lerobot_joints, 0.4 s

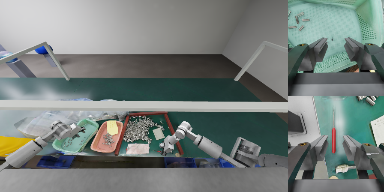R joints 115 -83 -123 -75 31 76 -34, 383 -148 40, 4 21 -98, 99 -17 0, 33. L joints 90 74 -78 -92 -8 74 -82, 503 572 106, 29 13 -95, 73 -67 13, 38. Torso joints 117. Base. Camera 103 -1 966, 72 0 -70, 0 -100 -1
{"right_j1.pos": 115.1, "right_j2.pos": -83.2, "right_j3.pos": -123.5, "right_j4.pos": -74.5, "right_j5.pos": 31.3, "right_j6.pos": 75.8, "right_j7.pos": -33.6, "right_grip.pos": 44, "left_j1.pos": 89.8, "left_j2.pos": 73.8, "left_j3.pos": -77.8, "left_j4.pos": -91.8, "left_j5.pos": -8.1, "left_j6.pos": 73.7, "left_j7.pos": -81.5, "left_grip.pos": 52, "t1.pos": 117.0, "forward.pos": 0.0, "left.pos": 0.0, "turn_left.pos": 0.0}

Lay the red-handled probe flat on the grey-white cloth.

{"right_j1.pos": 114.8, "right_j2.pos": -83.7, "right_j3.pos": -124.0, "right_j4.pos": -72.0, "right_j5.pos": 31.1, "right_j6.pos": 73.3, "right_j7.pos": -33.9, "right_grip.pos": 46, "left_j1.pos": 89.8, "left_j2.pos": 73.8, "left_j3.pos": -77.8, "left_j4.pos": -91.8, "left_j5.pos": -8.1, "left_j6.pos": 73.7, "left_j7.pos": -81.5, "left_grip.pos": 55, "t1.pos": 117.0, "forward.pos": 0.0, "left.pos": 0.0, "turn_left.pos": 0.0}
